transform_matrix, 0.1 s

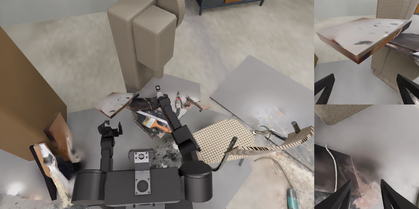R 605 -104 57, 62 14 -77, 25 -97 3, 46. L 442 217 56, 92 -3 -38, -2 -100 1, 99. Camera -102 -47 1205, 50 -3 -86, -7 -100 0
right matrix: 0.743 0.250 0.621 0.605 0.210 -0.968 0.137 -0.104 0.635 0.028 -0.772 0.057; gripper: 0.046
left matrix: 0.380 -0.022 0.925 0.442 0.003 -1.000 -0.025 0.217 0.925 0.013 -0.380 0.056; gripper: 0.099

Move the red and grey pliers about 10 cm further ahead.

right matrix: 0.719 0.153 0.678 0.597 0.128 -0.988 0.087 -0.141 0.683 0.025 -0.730 0.056
